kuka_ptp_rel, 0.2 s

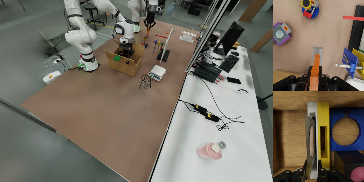R joints -43 -34 82 -148 47 132 90, 335 -276 119, -1 -1 -100, -100 -7 1, 24. L joints -62 16 12 -94 -6 112 -150, 412 25 314, -1 -8 -100, 98 21 -2, 15. Camera 847 -1159 868, -23 55 -81, 88 47 7

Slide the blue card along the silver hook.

R: PTP_REL {A1 3.89, A2 -1.91, A3 -6.00, A4 0.86, A5 -1.83, A6 -4.27, A7 0.06}
R: GRIP(63.7)
L: PTP_REL {A1 0.80, A2 -9.14, A3 1.44, A4 -9.38, A5 2.48, A6 0.41, A7 -1.67}
L: GRIP(0.0)
